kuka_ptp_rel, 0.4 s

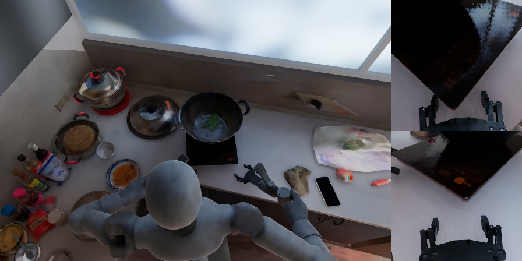R joints -67 53 28 -109 46 -16 34, 302 -315 31, 72 59 -36, 63 -78 0, 70. L joints -36 44 76 -122 -59 29 25, 362 -41 27, 53 -64 -56, -77 -64 0, 70. Camera -155 -46 1235, 53 -4 -85, -11 -99 -3

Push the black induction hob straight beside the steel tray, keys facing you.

L: PTP_REL {A1 0.70, A2 -0.86, A3 0.14, A4 -0.14, A5 0.13, A6 -0.23, A7 1.61}
L: GRIP(70.2)
